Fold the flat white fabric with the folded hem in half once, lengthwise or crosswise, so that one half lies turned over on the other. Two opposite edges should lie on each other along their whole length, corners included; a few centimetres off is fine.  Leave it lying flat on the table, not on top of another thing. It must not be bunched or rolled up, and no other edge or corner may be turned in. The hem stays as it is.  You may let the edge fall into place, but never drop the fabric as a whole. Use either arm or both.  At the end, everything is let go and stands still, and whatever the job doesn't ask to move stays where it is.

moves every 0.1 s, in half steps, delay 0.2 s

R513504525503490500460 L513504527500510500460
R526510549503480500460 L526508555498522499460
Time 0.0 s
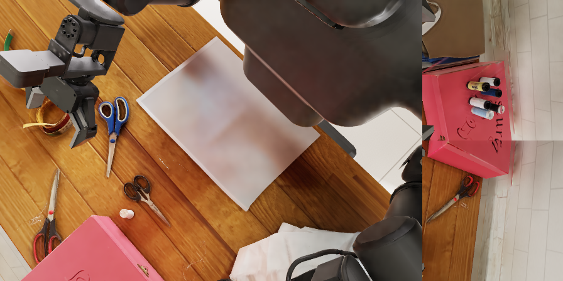C574 R423642294448561440423498564107e500631381 L499642209432560457446499584107e597633273

R530514569506478500460 L537514567500526494460
R533520572508478499469 L537516567500526494467
R534518570507476501482e523398613 L537512567500524497481e605416496
R536520569507476498491e524390603 L538516568501524496490e599406494
R535526576510478498500 L541518568500526494500
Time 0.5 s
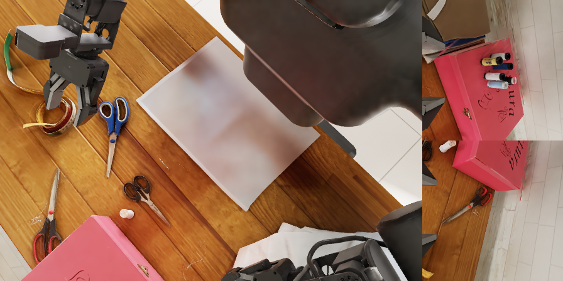C574 R430643305459561432413496549054e505619400 L505643223425559470463500593054e615622275

R536522571508478499500 L540518567500526494500
R536524571510476498500 L540520570501526496500
R536524569508476497500 L540518567501526496500
R536522569507478498500 L543522567501526493500
R537524567507478498500 L541520565500524494500
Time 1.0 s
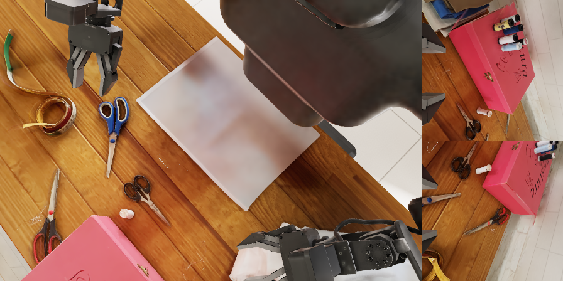C574 R439646320475564428404495528049e512594418 L513645240421560488485501599049e634599274

R540524567508478499500 L543522567501524496500
R538524566508478499500 L544524568501526496500e522424474
R540524564507478498500 L544524565501526496500e516432469
R541524563506478500500 L547526562501526496500
R544526560506478500500 L548526561501526496500
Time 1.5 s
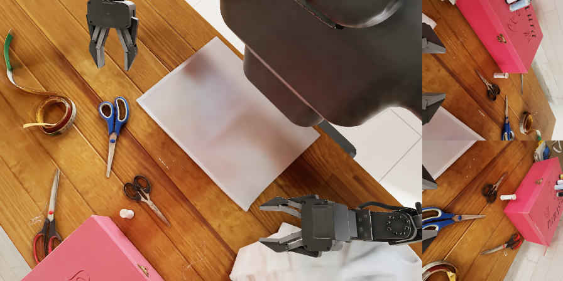C574 R448650335491568427400494506049e518579422 L522649256422562505508502600049e642580270

R545526558505478497500 L546526559500526494500
R545526555505478497500 L545526558500524494500
R546528554506476500500 L546528559501524496500
R549528551506476500500 L549530559503526497500
R550530549505478497500 L549530556500526497500
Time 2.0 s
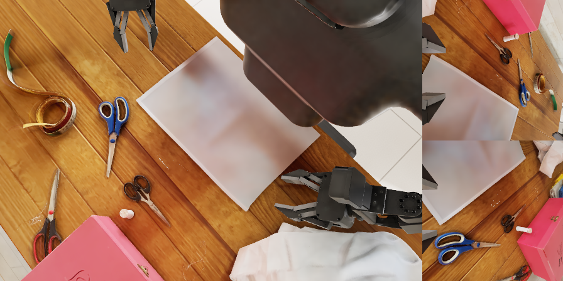C574 R460656348507570429401494485049e519571423 L533655271427564522531503595049e643570264

R550530546505478497500 L550532555500526497500
R551530545506476500500 L548530555501526496500
R552528543504476498500 L550532552501526496500
R555530543504476498500 L550532552501526498500
R554530542504476498500 L551534550500526497500
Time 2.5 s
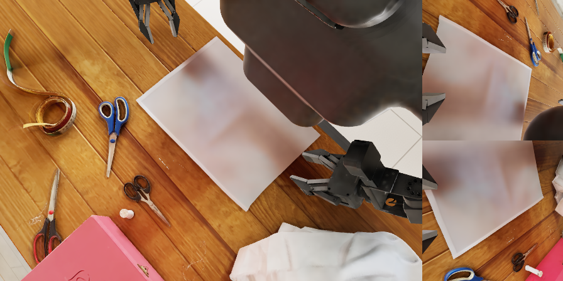C574 R472663359521573435407495464049e517568424 L545662285435566538552502585049e642567257

R554530539504476498500 L550534549500526497500
R554530539504476498500 L547532549501524498500
R549528535504480498500 L545530545500522497500
R531518522504488498500 L530520529500516497500
R525514517503490500500 L523516523501506498500
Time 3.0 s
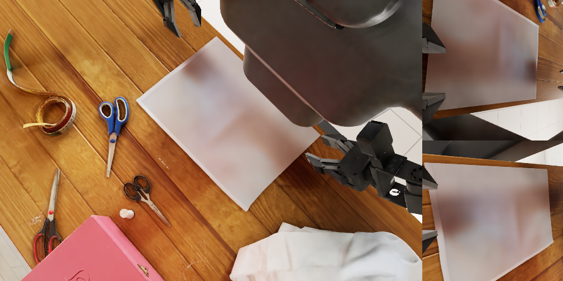C574 R486670369535575444417497444049e514568425 L558670297446567551570501572049e641570250

R527514515502488501500 L524518521
R525516517501488498500 L524516524
R519512512501490498500 L518512519
R515510510500492500500 L514510515
R515508508 L512508511
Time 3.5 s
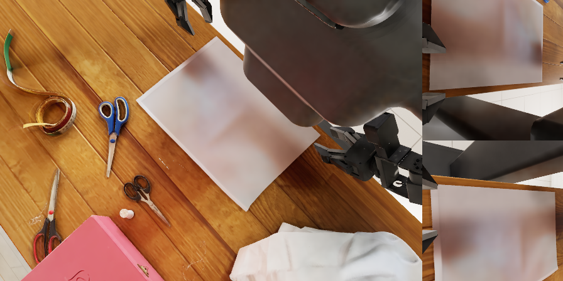C574 R492674374541576450423499436049e513569425 L564674303449567554573501568049e641572250

R512508508501496498500 L511508509
R510506506 L509506508
R509506505500494500500 L509506508
R509506505 L508506509
R507504504500496500500 L508506507
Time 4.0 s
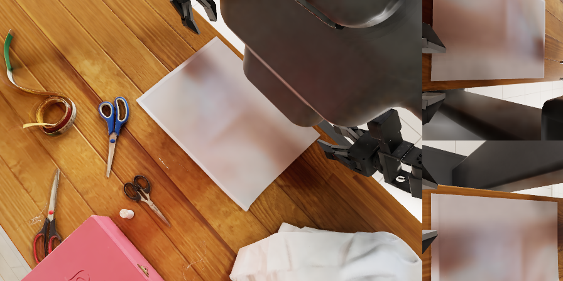C574 R495676376543576452426500432049e513570425 L566676305449567554573500568049e641573251

R505502504 L505504504
hold
hold
hold
hold
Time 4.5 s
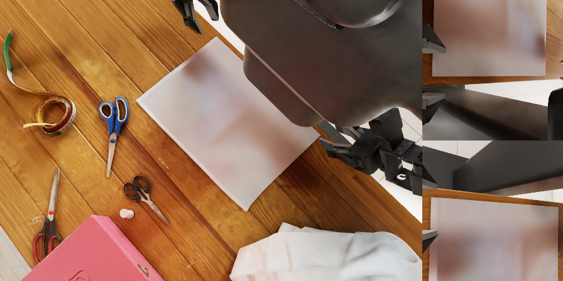C574 R496676377544577453428499431049e513571425 L568677306449567554573500568049e641574252

R515516495500502500500 L489514512500502500500
R526530488 L483524520499504502500
R529530485501504498500 L480524520
R515518489 L488516511
R512514492 L491512508
R511516494 L492514509
R512516492 L491514511
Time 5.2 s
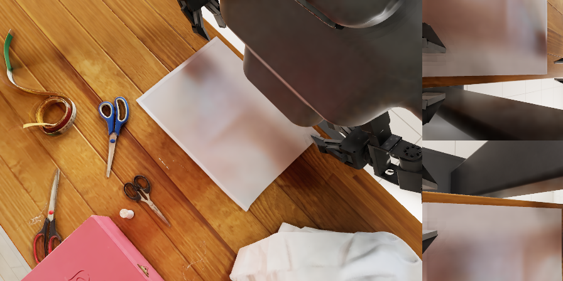C574 R501682375544577453427500432049e515574424 L564681310450567555574501567049e641579256

R509514492 L492512509
R508512494 L495510506
R507510495 L495508506
R507510495 L495508506
R508510497 L495508506
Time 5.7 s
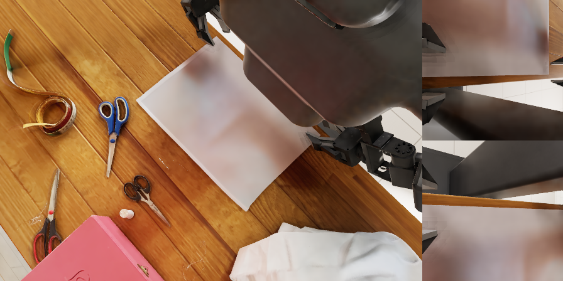C574 R504685373544577453427500432049e516576423 L562684312450567555574501567049e640583259

R505508497 L497508503
R501504498 L499506502
hold
hold
hold
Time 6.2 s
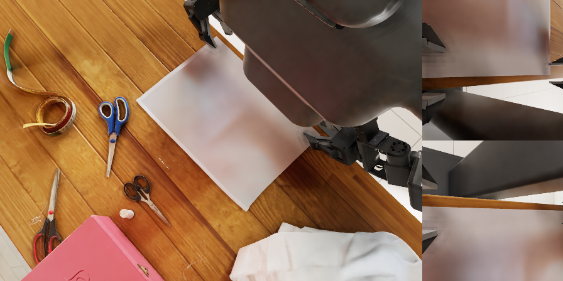C574 R506686373544577453427500432049e517577422 L561686313450567554574501567049e640584261

hold
hold
hold
hold
hold
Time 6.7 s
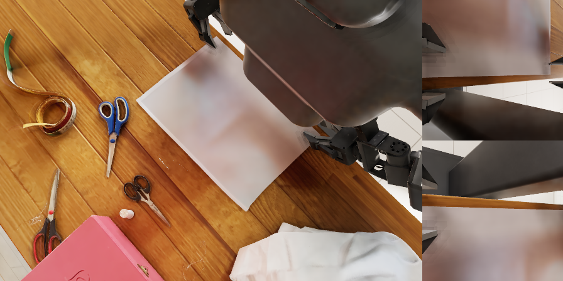C574 R505686373544577453427500432049e517577422 L562686313450567555574501567049e640584261

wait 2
R500500500500500500460 L500500500500502500460
R500500500500500500460 L500500500500502500460
R500500500500500500464 L500498500500500500463
R500500500500500500483 L500498500500500500482
R500500500500500500493 L500500500500500500492
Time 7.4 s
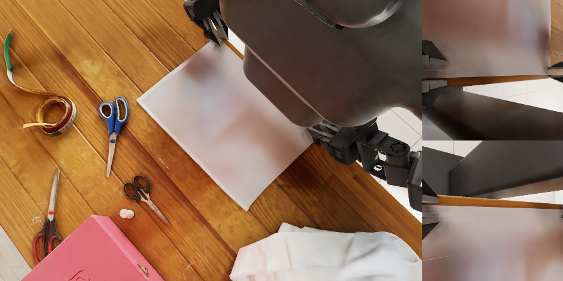C574 R505686373544577453427500432013e517577422 L562686313450567555575501567014e640584260

R500500500500500500493 L498500499500500500492
R500500500500500500493 L498500499500500500492
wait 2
R500500500
hold
R491458489 L488456489
R479414479 L477412480
R465398470 L465396470
R459404464 L459404464
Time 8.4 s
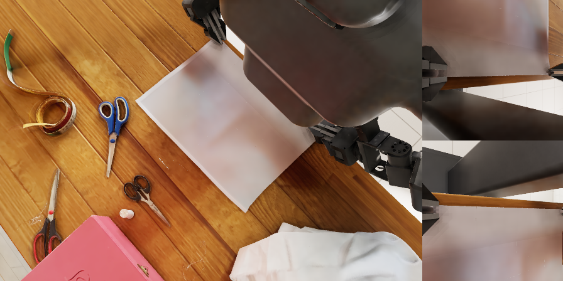C574 R504681371544577453426500432009e517574423 L560680311450568554574501567009e641581259

R450418454 L449420455
R443428447 L441430449
R446446447 L443448447
R450462451 L446462450
R453470453 L449470452
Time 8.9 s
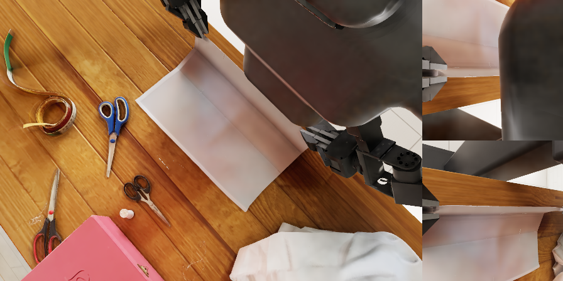C574 R492661361544577453426501433009e515563425 L548660301451567555575500567009e641572251

R450480451 L446480450
R447488448 L443490447
R446492447 L443496447
R446504450 L443506450
R446514450 L444516451
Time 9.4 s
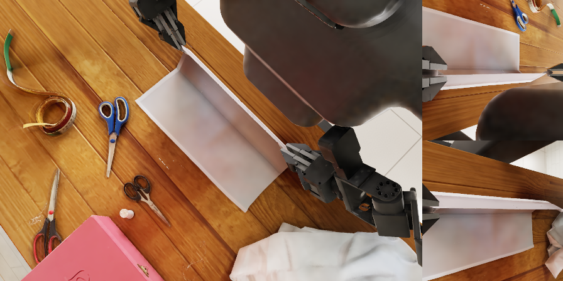C574 R479656349544577453426501433009e505568426 L536655289451567555574500567009e638579247

R449520450 L446524450
R453530453 L450534454
R456540456 L453542456
R462540461 L458544463
R474524475 L471528475
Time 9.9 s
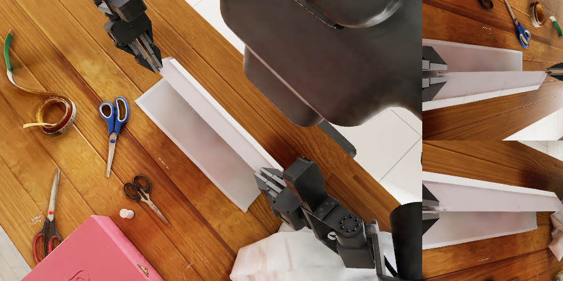C574 R466661338543577453426500432009e488579426 L523660278450567555575501566009e631594240

R483524483 L480526483
R486528485 L485530487
R488528487 L486532488
R491522489 L487524491
R492518491 L490520494
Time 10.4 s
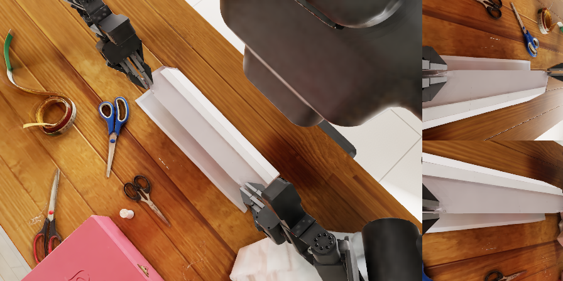C574 R461669332544577453427500432009e477585423 L517668272450567555575501567009e625603239

R494514492 L492516493
R495512493 L495514496
R497510495 L495512496
R497508495 L495512496
R497508495 L494512495
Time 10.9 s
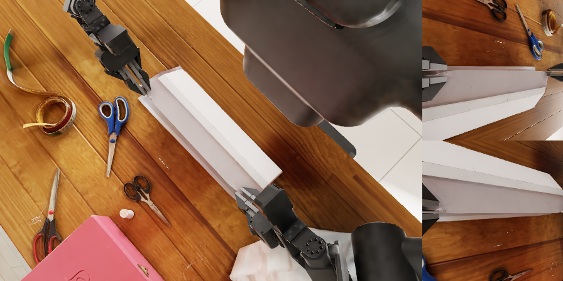C574 R459674330543577453427500432009e473588421 L515672270450567555575501567009e623606239

R497508495 L495512496
R498504496 L497508500
L499504502
hold
hold
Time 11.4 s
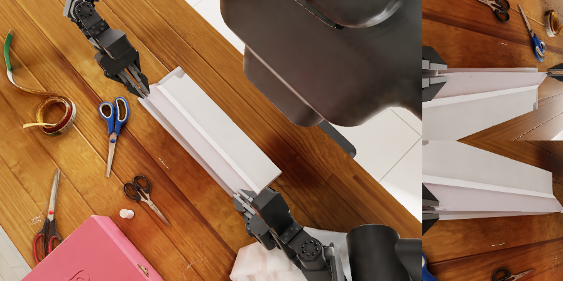C574 R458676330543577453427500432009e471589420 L514674270450567555575501567009e622608240

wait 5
R500498500500500500540 L500496500502500501540
R500496500500500500540 L500494500502500501540
R497480503500500500538 L504482495500500500538
R495466506500500500518 L505468491498500499519
R482440521500502503507 L517438478498500499507
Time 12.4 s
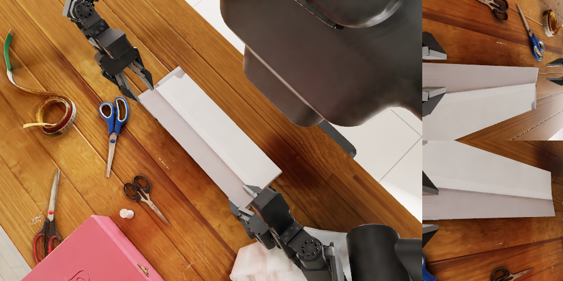C574 R458674329544577453427500432041e472588420 L514673270450566555575501567040e623606240

R471418533 L530416465
R456416547 L542416449
R447424554 L550426443
R463458536 L533460462
R482490514 L512488484
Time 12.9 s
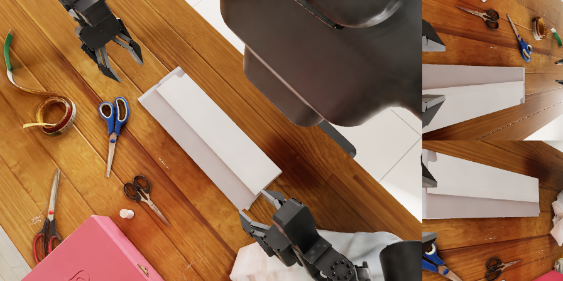C574 R452657337544576453427500432054e478583424 L521656263450566556575500566053e628595236

hold
hold
hold
hold
hold
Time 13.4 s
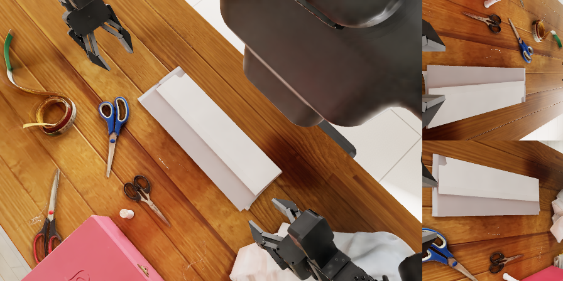C574 R449654339543577453426499432054e480581424 L523653260450567555575501567053e632590238

hold
hold
hold
hold
hold
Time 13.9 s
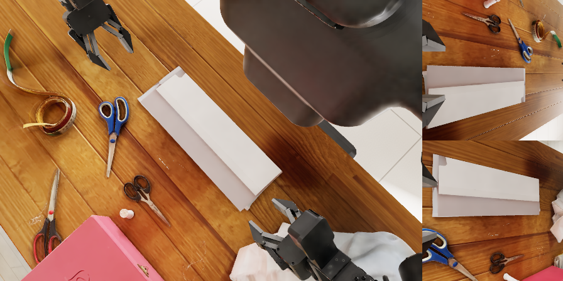C574 R449654340543577453426499432054e480581424 L523653260450567555575501567053e632590238

hold
hold
hold
hold
hold
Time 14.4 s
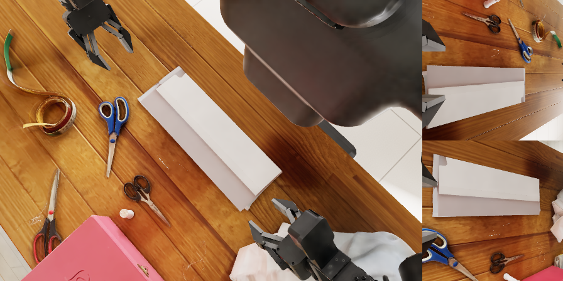C574 R449654340543577453426499432054e480581424 L523653260450567555575501567053e632590238

done
